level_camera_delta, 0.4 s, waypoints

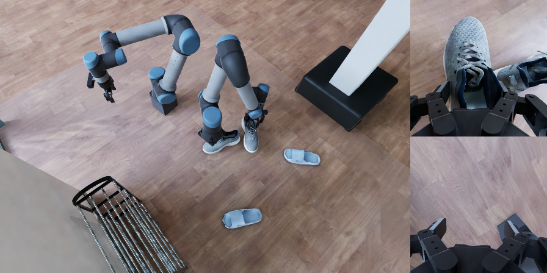R -542 1125 855, 4 100 0, -9 0 100, 85. L 327 1436 826, -17 84 -51, -98 -21 -2, 67. Camera 1582, 0 89 46, 100 0 0

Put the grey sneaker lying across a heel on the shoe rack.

R500500500 L459446354500542499460
